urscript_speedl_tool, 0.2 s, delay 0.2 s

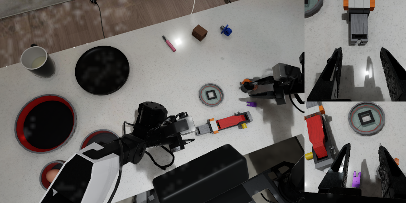R 325 620 248, -80 60 7, 14 7 99, 36. L 118 666 122, 79 58 20, 26 -1 -97, 48. Camera 718, 0 95 32, 100 0 0

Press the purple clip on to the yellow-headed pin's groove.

speedl(in_tool([-0.126, -0.017, -0.055, -0.11, 0.05, -0.05]), a=5) # right
rq_move(166) # right
speedl(in_tool([0.000, 0.000, 0.000, 0.00, 0.00, 0.00]), a=5) # left
rq_move(135) # left
